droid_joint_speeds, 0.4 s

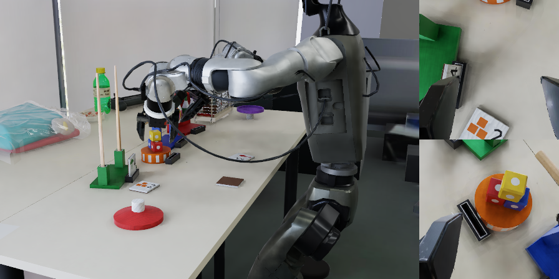R joints -62 -20 32 -2 36 72 10, 359 50 113, 48 59 -65, 84 -53 14, 66. L joints -57 74 -47 9 -30 31 -61, 337 206 93, 30 -43 -85, -91 -40 -11, 57. Camera -159 1178 400, 34 -90 -27, -93 -35 0

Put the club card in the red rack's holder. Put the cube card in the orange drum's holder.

[-0.24, -0.44, 0.50, -0.33, -0.03, -0.13, 0.53, 0.21, -0.30, -0.18, -0.36, 0.45, 0.59, -0.44, -0.44, 0.31]
